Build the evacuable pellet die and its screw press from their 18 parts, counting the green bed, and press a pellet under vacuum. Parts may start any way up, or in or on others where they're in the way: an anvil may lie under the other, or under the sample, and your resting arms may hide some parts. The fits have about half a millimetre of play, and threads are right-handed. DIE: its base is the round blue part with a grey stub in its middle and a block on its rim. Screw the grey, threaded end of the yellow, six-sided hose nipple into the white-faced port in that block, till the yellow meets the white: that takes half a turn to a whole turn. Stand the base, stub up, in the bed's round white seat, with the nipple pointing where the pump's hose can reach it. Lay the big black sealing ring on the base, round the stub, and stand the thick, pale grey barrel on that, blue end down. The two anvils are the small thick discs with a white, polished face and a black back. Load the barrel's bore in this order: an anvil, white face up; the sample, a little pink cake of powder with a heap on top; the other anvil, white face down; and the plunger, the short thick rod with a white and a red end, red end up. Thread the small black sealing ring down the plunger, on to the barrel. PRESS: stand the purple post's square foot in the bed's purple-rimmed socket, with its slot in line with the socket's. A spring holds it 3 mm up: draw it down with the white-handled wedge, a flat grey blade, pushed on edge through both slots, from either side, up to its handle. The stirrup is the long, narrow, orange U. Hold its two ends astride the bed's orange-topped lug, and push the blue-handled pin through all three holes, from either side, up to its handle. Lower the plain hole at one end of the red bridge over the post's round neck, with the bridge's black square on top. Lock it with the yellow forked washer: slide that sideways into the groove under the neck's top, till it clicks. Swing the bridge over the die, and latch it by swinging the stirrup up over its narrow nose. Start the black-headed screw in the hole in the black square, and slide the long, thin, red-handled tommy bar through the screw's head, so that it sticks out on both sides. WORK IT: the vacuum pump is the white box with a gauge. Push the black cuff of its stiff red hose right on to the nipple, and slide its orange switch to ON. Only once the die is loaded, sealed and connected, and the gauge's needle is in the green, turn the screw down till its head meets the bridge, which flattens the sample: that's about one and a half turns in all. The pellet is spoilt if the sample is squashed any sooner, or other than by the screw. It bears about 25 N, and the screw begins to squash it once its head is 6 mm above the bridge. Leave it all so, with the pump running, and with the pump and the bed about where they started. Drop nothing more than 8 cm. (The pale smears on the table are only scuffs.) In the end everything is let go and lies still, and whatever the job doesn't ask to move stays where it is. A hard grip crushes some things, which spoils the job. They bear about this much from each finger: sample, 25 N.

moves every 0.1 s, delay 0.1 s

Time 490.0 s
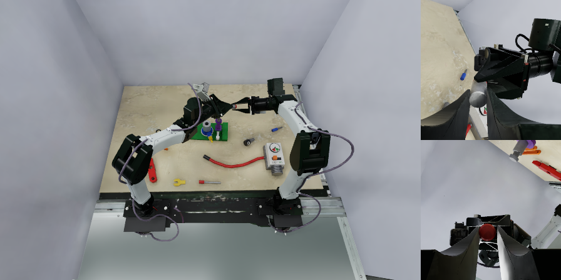C561 R521678395416547526504554416020 L519674394576506565545423455031

L500500500
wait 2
L490499493499503502500
L481498484497506504500
L466500482497506507500
L454499480498506510500
L453500485500504510500
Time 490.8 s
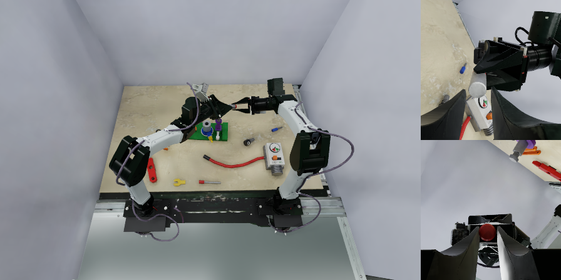C561 R521678395416547526504554416020 L514673391578510562546423455031

L454506491501501513500
L455516494501499516500
L451523497501498519500
L462520496500499516500
L459518496501498516500
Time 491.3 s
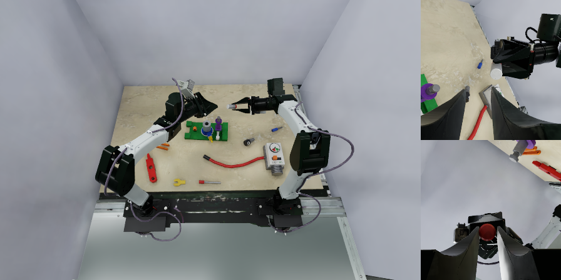C561 R521678395416547526504554416020 L497672393573518566557431455031

L457517493501498516500
L451516492501497518500
L460513491501498514500
L459515490501498515500
L458519487499499516500
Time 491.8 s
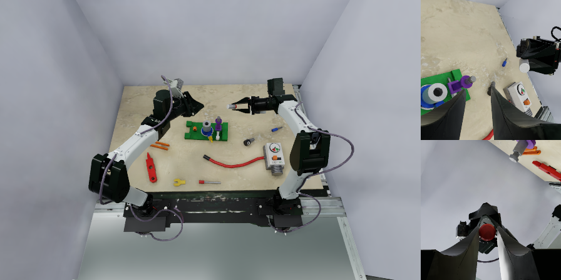C561 R521678395416547526504554416020 L483672394566525571569442457031

L451522485498498518500
L460518487498499514500
R496500501503499497490 L459518484498499515500
R493500503505499493490 L460520480498500515500
R490501505507499490490 L455522477497500517500
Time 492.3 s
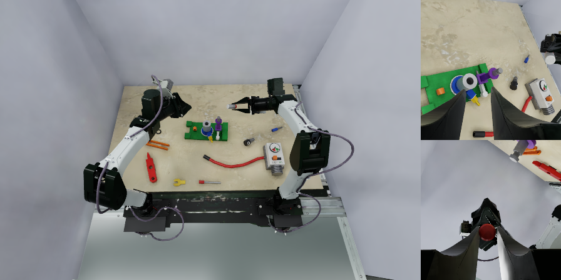C561 R521677395416548527505556417020 L469675393558535574579454460031

R492504503505499491490 L463519479497500514500
R493510503505500489490 L463518477497500514500
R494514504505500486490 L463521474496501514500
R492513506507500483490 L457523471495500516500
R493511505506499486490 L465520475495500513500
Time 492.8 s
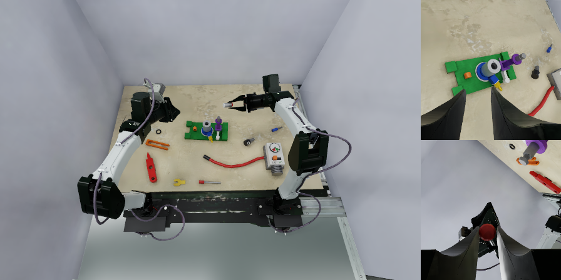C561 R516677397421554530513562423020 L454676388548542577587467464031

R494513505507499486490 L467520472495501513500
R496517505507499484490 L467522468493502514500
R494520507508499482490 L461524464493501515500
R495516505506499485490 L469521469494501512500
R496516505507499485490 L472522466493503512500
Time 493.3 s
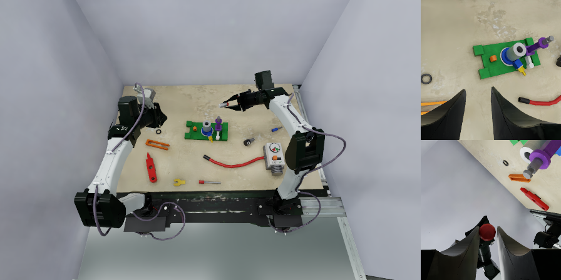C561 R511679398429562534525567430020 L440678381538550578592480468031

R497517506508500484490 L473524463492504512500
R496517507510499482490 L470525459491503513500
R493517508512498479490 L469524455490502512500
R491517510514498476490 L473524453490504512500
R492517511516498474490 L478525456490504510500
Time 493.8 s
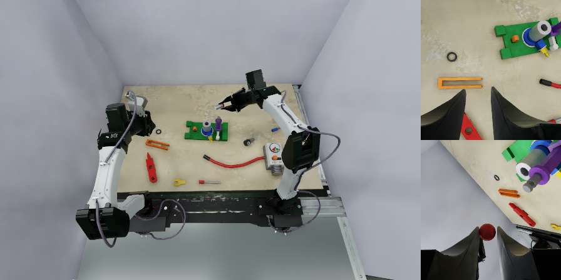C561 R507682400439569540538569439020 L429680371530558576595492469031

R494517511516498472490 L483525459490504509500
R497516511516498472490 L490524464490505506500
R499514512517498471490 L493522469491505505500
R500512511517499471490 L495521473491504503500
R501510511517499470490 L497520476492504502500
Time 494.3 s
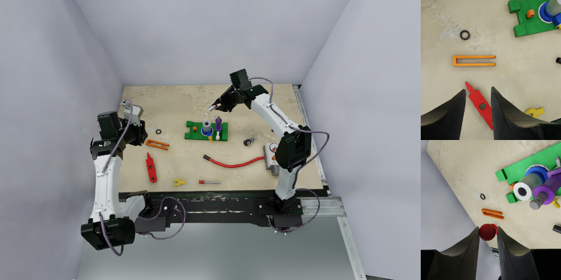C561 R500684402456574550560566455020 L423682362524564573595500469031

R501507510517499470490 L499518479493504501500
R503504510518499470490 L500517481494504500500
R504502509518500469490 L501516482494503500500
R505500508518500469490 L502516483494503499500
R505496508518501469490 L504515485495503499500
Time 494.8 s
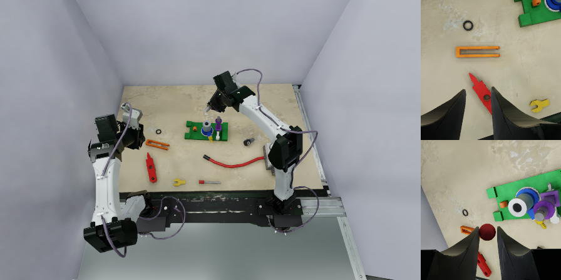C561 R494684402473573563580554472020 L421683358522566571595503468031

R506494506518501469490 L503515487495503498500
R508493505518502468490 L504514489495503498500
R508493503518503468490 L504514489495502498500
R507507503518504468490 L504514490495502498500
R506521503518505468490 L504514490495502498500
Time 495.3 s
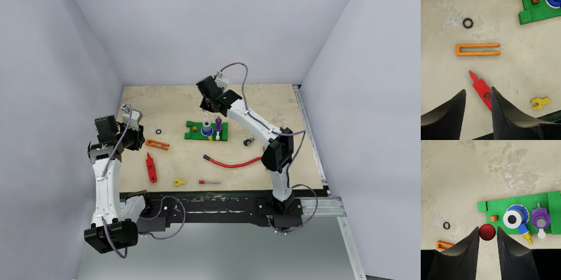C561 R490681401490564576593532485020 L421684358522567571595503468031

R508536502517505471490 L503514490495502498500
R510544502515506474490 L503513490495502498500
R512536504512506480490 L503513490495502498500
R512524508511506486490 L503513490495502498500
R511516509510506490490 L503513491495502498500
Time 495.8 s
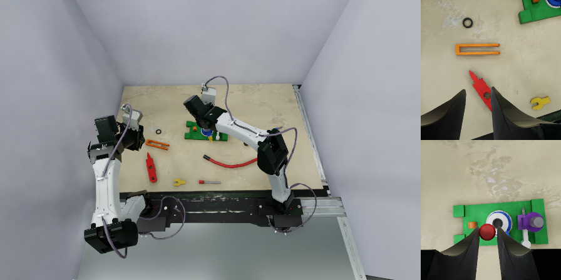C561 R488695398504555583599510489020 L421684358522567571595503468031

R512515507508506492490 L503513491496502498500
R511518504506506492490 L504513491496502498500
R510519502504505492490 L503513491496502498500
R511518502503505492490 L503513491496502498500
R512518502502504492490 L503513491496502498500
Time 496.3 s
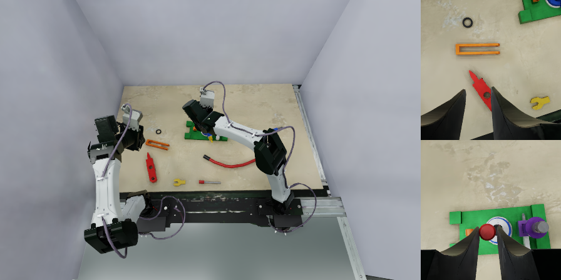C561 R488699400506551586599509488020 L421684358522567571595503468031

R513517502502504492490 L504513491496502498500
R513515501502504492490 L504513491496502498500
R513515501502504493490 L503513491496502498500
R513515501502504493490 L503513491496502498500
R513515501501504493490 L503513491496502498500
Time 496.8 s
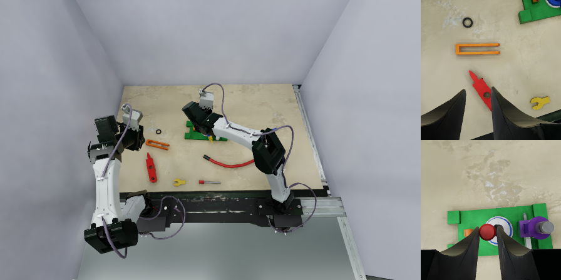C561 R488701400506551586599508488020 L421684358522567571595503468031

R513515501501505492490 L504513491496502498500
R513513501501505493490 L504513491496502498500
R513511501502505493490 L503513491496502498500
R513507501502504494490 L503513491496502498500
R513505501503504494490 L503513491496502498500
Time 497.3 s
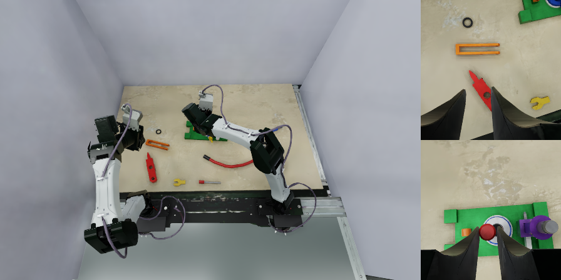C561 R488704400507552585599507488020 L421684358522567571595503468031

R513505501502504494490 L504513491496502498500
R513505501502504494490 L504513491496502498500
R514506500502504494490 L503513491496502498500
R514506501502504494490 L503513491496502498500
R514506500502504494490 L503513491496502498500
R514506500502504494490 L504513491496502498500
R513506500502504494490 L503513491496502498500
R513506500502504494490 L503513491496502498500
R513506500502504494490 L503513491496502498500
R514506501502504494490 L504513491496502498500
R514506501502504494490 L504513491496502498500
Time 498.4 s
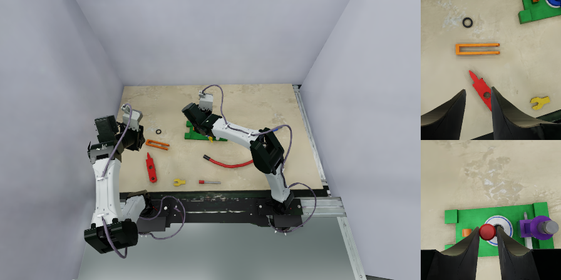C561 R488704400507552585599507487020 L421684358522567571595503468031

R512505500502504494490 L503513491496502498500
R511503501502504495490 L503513491496502498500
R510502501502504495490 L503513491496502498500
R510503501502503495490 L504513491496502498500
R510503501502503495490 L504513491496502498500
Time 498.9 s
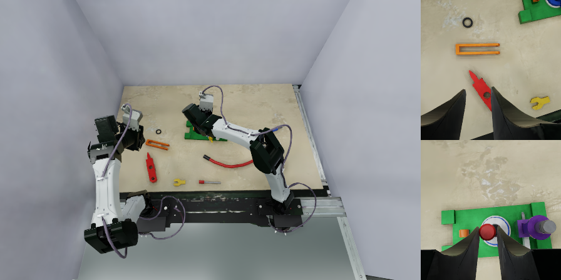C561 R488704400509551585599505487020 L421684358522567571595503468031

R510503501502503495490 L503513491496502498500
R510503501502503495490 L503513491496502498500
R510503501502503495490 L503513491496502498500
R509503501502503496490 L504513491496502498500
R509503500502503496490 L503513491496502498500
R510503500502503496490 L503513491496502498500
R510504500501503495490 L503513491496502498500
R510504500501503495490 L504513491496502498500
R509503500502503495490 L504513491496502498500
R509502500502503495490 L504511492496502498500
R510502501502503495490 L503508493497502498500
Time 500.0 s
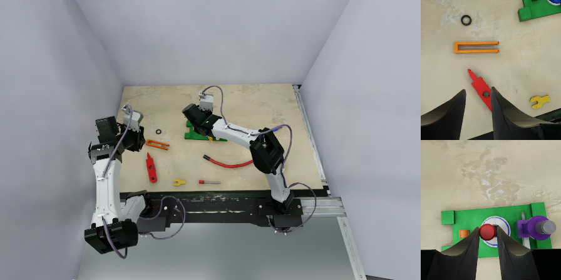C561 R489704400509551585599505487020 L421685357523568570595502467031

R509503500501503496490 L503508493497502498500
R509506500501503495490 L503507493497502498500
R509509500500502495490 L503507494497502498500
R509510500499502495490 L503507494497502498500
R509512500499502494490 L503507494497502498500
R509514500499501494490 L503507494497501498500
R509514500498501494490 L503507494497501498500
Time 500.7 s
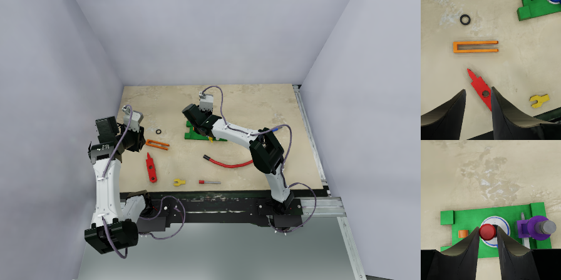C561 R489705400509552585599504487020 L422685357523568570594502467031

R509512500499501495490 L503507494497501498500
R509512500499501495490 L502507494497501498500
R509511500499501495490 L502507494497501498500
R509510500499501495490 L503507495498501498500
R509510500499501496490 L503506495
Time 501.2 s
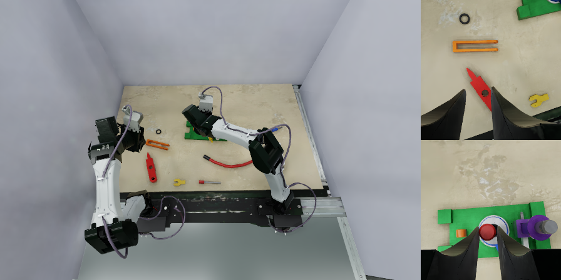C561 R489706400509552585599503487020 L422685356523568569594501467031

R508510500499502496490 L503506496
R508510500499502496490 L502505496
R508510500499502496490 L502505496
R508509500499502496490 L502504496
R508508500499502496490 L502505496
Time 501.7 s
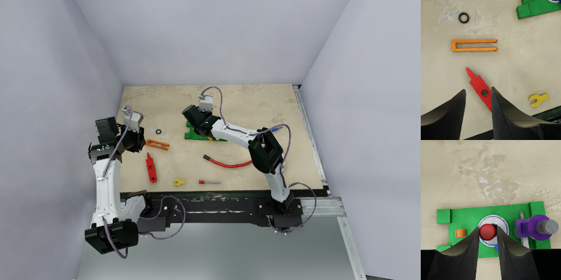C561 R489707400510552585599503487020 L422686356524568569594501467031

R508507500499502497490 L502505496
R508505500500502497490 L502505496
R508504500500502497490 L502504496
R508504500500502497490 L502504496
R508504500500502497490 L502504497
R508505500500502497490 L502504497
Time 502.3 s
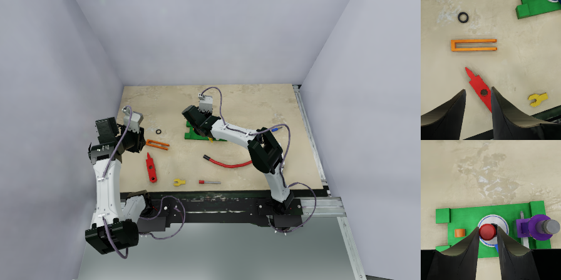C561 R489708400510552585599502487020 L422686356524568569594500467031

R508505500500502497490 L502504497
R508504501500501497490 L502503497
R508503501500501497490 L502503498
R507503501500501497490 L502503498
R507502501 L501503498
R507502501 L501503498
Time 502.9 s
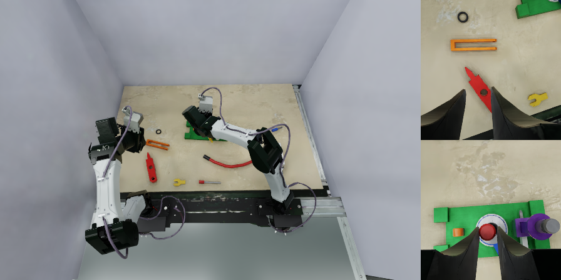C561 R489708400510553584599501487020 L422686356524569569594500467031

R507502501 L501503498
R507502501 L502503498
R507501501 L502503498
R506500502 L502503498
R504498502 L501503498
R503498502 L501503498
R503498501 L501502498
R503498501 L501502498
R503498501 L501502498
R503498502 L501502498
R504498502 L501502498
R503498502 L501502498
R503498501 L501502498
R503498501 L501501498
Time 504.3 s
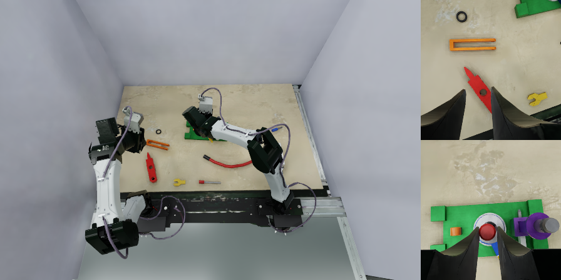C561 R490709399511553584599500488020 L422687356525569568594500466031

R503498501
R503498501
R503498501
R502498501
R501498501
R501498501
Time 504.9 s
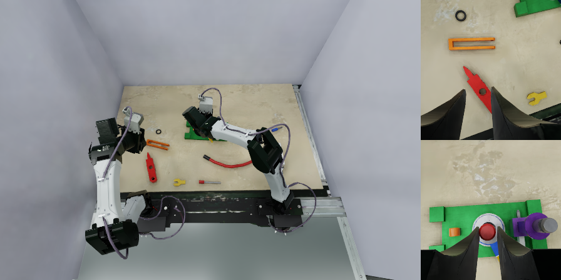C561 R490709399512553584599499487020 L422687355525569568594500466031

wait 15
R500500501
hold
R501501501
R501501502
hold
hold
hold
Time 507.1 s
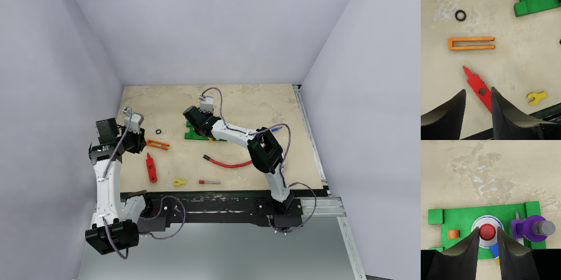C561 R491709400512552584599499486020 L422687355525569568594500466031

hold
hold
hold
hold
hold
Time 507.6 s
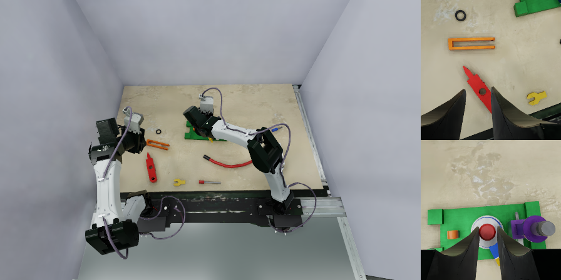C561 R491709400512552585599499486020 L422687355525569568594500466031

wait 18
R500503499
R500506499
R499506499
R500507499
R500507499
R500508499
R500509499
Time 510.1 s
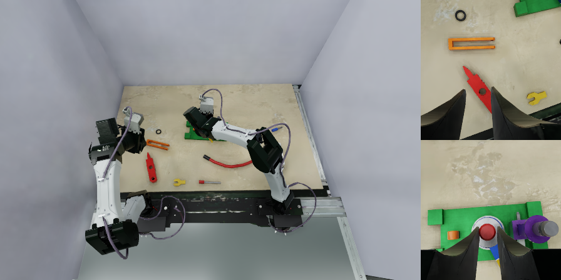C561 R491710400512552585599500486020 L422687355525569568594500466031

R500507499
R501507499
R500506499
R500506499
R500506499
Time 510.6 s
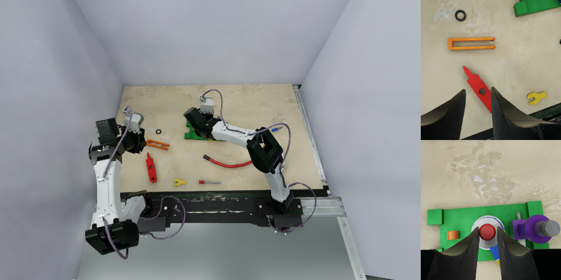C561 R491711400512551585599500486020 L422687355525569568594500466031

R501506499
R501506499
R500506499
R500505499
R500505499
R501505499
R500505499
R500505499
R501504499500500499526
R501502500500500500526
R501502500500500500523
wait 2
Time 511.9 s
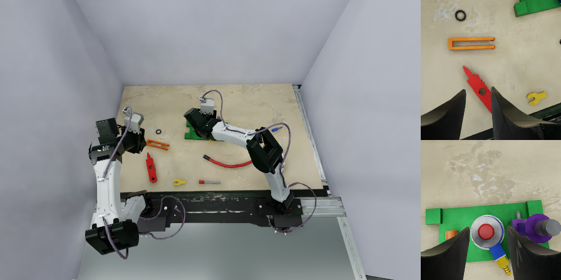C561 R491712400512551585599500486045 L422687355525569568594500466031

hold
R500487500502500501500 L499503513500501500500
R500474499503499503500 L497507525500502501500
R502460500504499504500 L496512538501504501500
R504447501505499505500 L496513547503504501500
R505439501505499505500 L497510551505505501500
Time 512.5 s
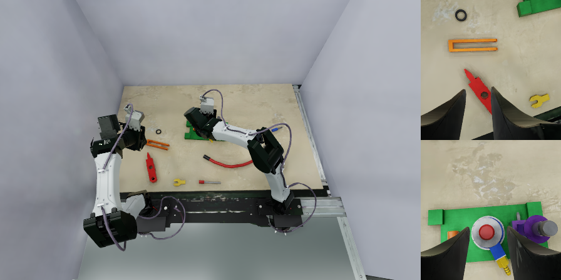C561 R491707400510550586599502487045 L421692362526572564594497465031

R507436501503499504500 L500510551507506501500
R509436502502499503500 L501511551507506501500
R512437501501498502500 L501511551508506502500
R511452498 L502505541508505502500
R513454495 L502506540508505502522
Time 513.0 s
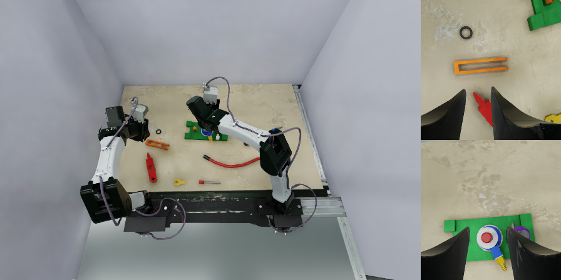C561 R494688402508547588599506487045 L420701377529572563592497460031

R514453493500498501500 L503507541508505501522
R516448492 L504513546508506501516
R514452493 L504510539507505501500
R517449492501498502500 L504508538508505501500
R519451489 L504506538509505501500
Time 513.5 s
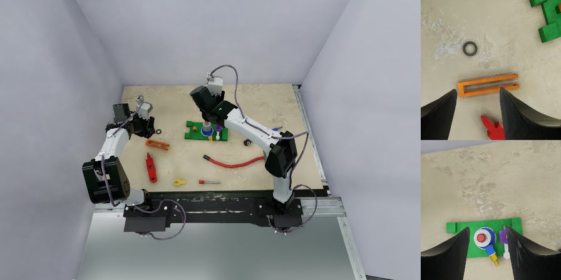C561 R498674401507546588599507488045 L421710386532572562590497457052

R522450487 L505511542509505501500
R518457489500498501500 L505509536507505501500
R523458487 L505505533508504501500
R528461484499497500500 L505500531509504501500
R533460483498496499500 L505502532509504501500
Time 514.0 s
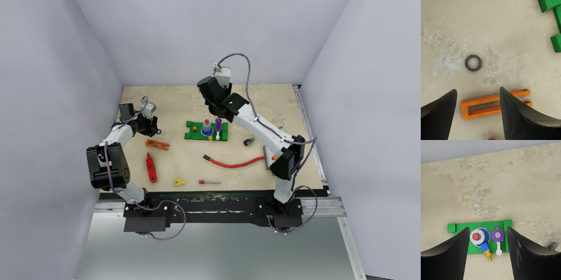C561 R505662398507546588599506489045 L421718394534571562589498454052

R526463486499496500500 L505501527507504501500
R530465485498496500500 L505502523506503501500
R533471484497495499500 L504500520507503501500
R539474483495494497500 L504501520507503501500
R532477486496495498500 L504501517506503501500
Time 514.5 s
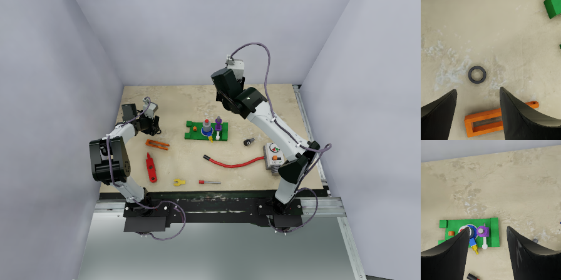C561 R517653394506549587600504491045 L422723398535569563588500452052

R533480485495494497500 L505503513504502500500
R534483486494493497500 L505504511503502500500
R540487485492492496500 L505506509503502500500
R533487487494493497500 L505506508
R533487483494492497500 L505506506
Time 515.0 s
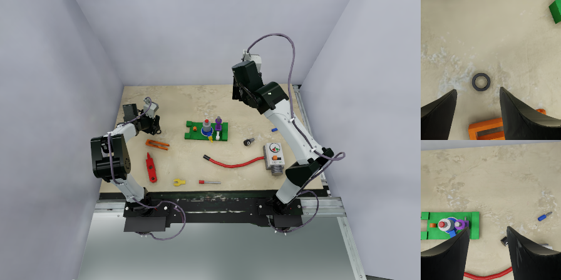C561 R533649392506555583600499494045 L422725400535568564588501452052

R531489480493491497500 L505506505
R536491478492490497500 L505508504
R530491482494492498500 L505508503
R528492477494491499500 L505507503
R526493473494489499500 L505506503
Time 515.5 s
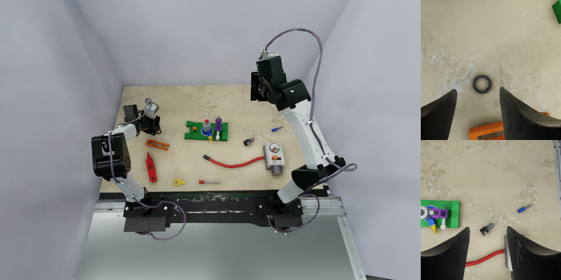C561 R547647387505561579600494499045 L422726401535568565587501452052

R530495469492488499500 L505506504
R525497474493490499500 L505506503
R521501470492489499500 L505506503500502500500
R518504467492488500500 L505505503
R521505463491487500500 L505505503
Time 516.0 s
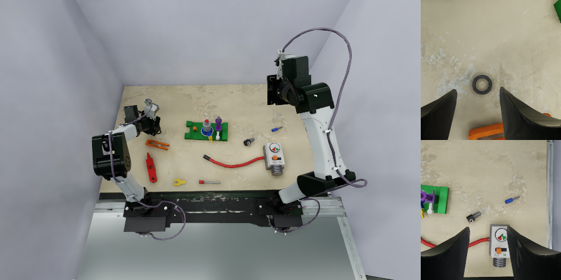C561 R558645379499566575599493508045 L422727401535568565587501452052

R518504468493490500500 L505504503
R512504464494488502500 L505503504
R508508461494487503500 L505503504
R509512456493486503500 L505503504
R506508465495488503500 L505502504
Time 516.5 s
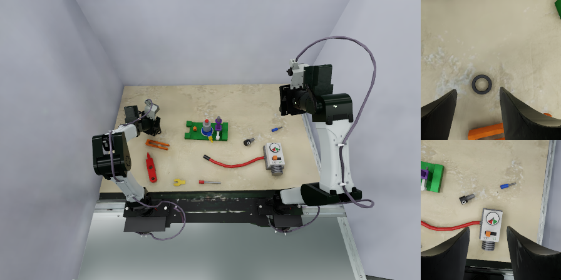C561 R569647366494570571599493515045 L422728401535568564587501451052

R502516471497487504500 L505502504
R500528477497486504500 L505502504
R502540478497486505500 L505502504
R499523488500488504500 L505502504
R494521501504489504500 L505502504
